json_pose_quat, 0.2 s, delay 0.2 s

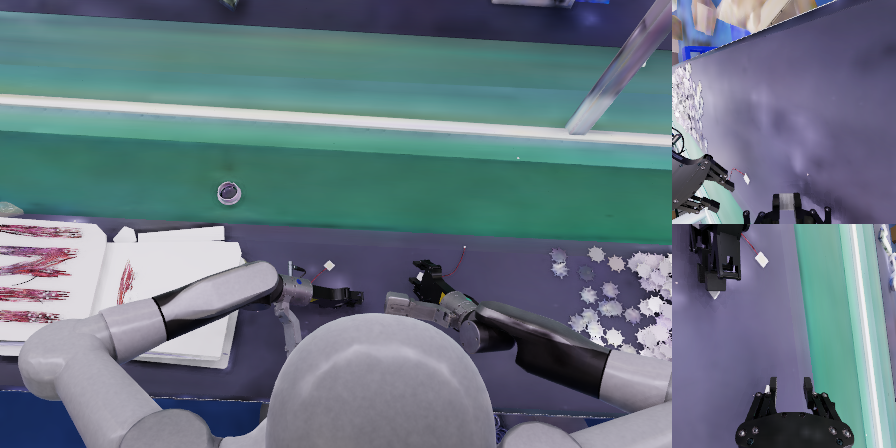R 396 -150 67, 65 37 -66, 74 -14 66, 33. L 338 -10 36, 7 -75 -66, -5 66 -75, 17. Camera 40 32 1173, 39 0 -92, 3 -100 1
{"right": {"position": [0.396, -0.150, 0.067], "rotation": [0.110, 0.641, 0.647, 0.398], "gripper": 0.033}, "left": {"position": [0.338, -0.010, 0.036], "rotation": [0.020, -0.038, 0.909, -0.413], "gripper": 0.017}}

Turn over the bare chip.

{"right": {"position": [0.387, -0.151, 0.063], "rotation": [0.100, 0.737, 0.532, 0.405], "gripper": 0.034}, "left": {"position": [0.340, -0.017, 0.035], "rotation": [0.113, 0.075, 0.917, -0.376], "gripper": 0.011}}
